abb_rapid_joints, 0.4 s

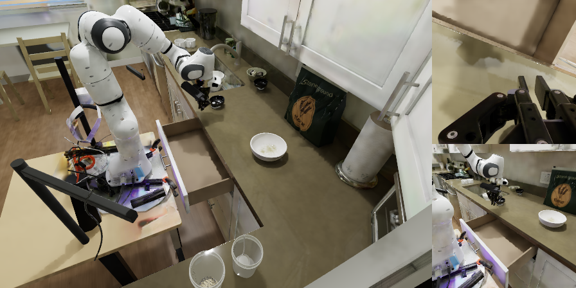R joints 8 -8 9 -145 16 136 -14, 416 163 266, -6 16 -98, -36 92 18, 17. Camera 69 -880 1013, 28 67 -69, 92 -39 0
MoveAbsJ [8.3,-8.2,9.2,-144.9,16.1,136.1,-14.2], vmax, fine, tool0;
g_MoveTo 17.2;

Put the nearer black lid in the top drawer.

MoveAbsJ [10.5,-2.3,12.1,-137.1,10.4,139.4,-15.3], vmax, fine, tool0;
g_MoveTo 31.6;
